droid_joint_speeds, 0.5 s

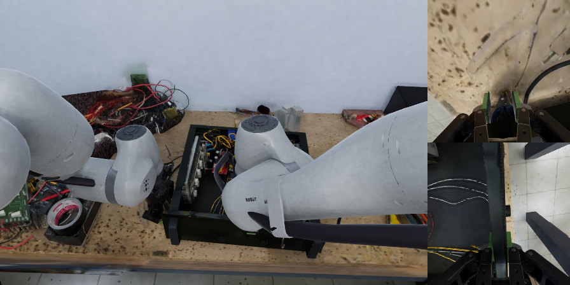R joints 31 1 6 -143 2 139 131, 351 -60 115, -9 -4 -100, -99 8 8, 18. L joints 1 13 -17 -146 -5 159 -80, 427 193 24, -4 -8 -100, 94 -34 -1, 38. Camera -25 8 833, 68 5 -73, 5 -100 -2

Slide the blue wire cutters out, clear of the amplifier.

[0.00, 0.00, 0.00, 0.00, 0.00, 0.00, 0.00, 1.00, 0.02, 0.01, -0.02, 0.00, -0.03, 0.01, 0.03, 0.68]
